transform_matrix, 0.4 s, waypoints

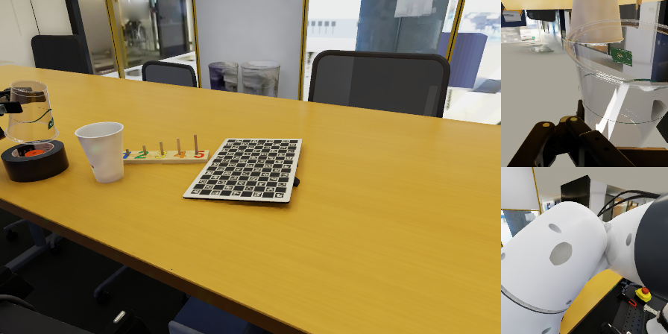R 441 283 155, 27 -96 5, 96 27 4, 68. Camera -6 -369 332, 83 34 -44, 37 -93 -1
matrix: 0.054 0.962 0.269 0.441 -0.038 0.271 -0.962 0.283 -0.998 0.042 0.052 0.155; gripper: 0.068

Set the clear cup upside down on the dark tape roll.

matrix: 0.009 0.967 0.256 0.444 -0.054 0.256 -0.965 0.290 -0.998 -0.005 0.055 0.150; gripper: 0.028
